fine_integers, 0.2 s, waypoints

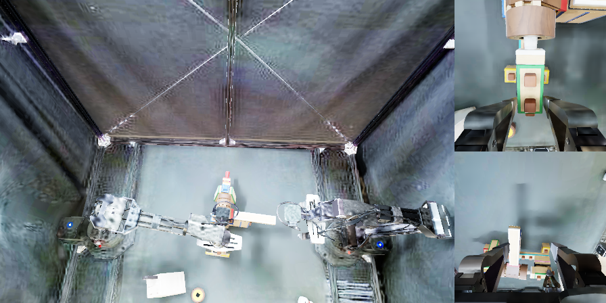R 2 -255 263, 0 29 -96, -100 1 0, 60. L -63 19 136, 0 -1 -100, -6 -100 1, 31. Camera -220 6 1246, 44 0 -90, 3 -100 2
208,-25460,26337,-20537,20677,3067,6014,-6274,1903,13552,31345,-967,12,3066

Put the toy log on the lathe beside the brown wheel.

186,-25459,26337,-20548,20667,3069,6100,-6178,2585,12941,31398,-1348,81,0
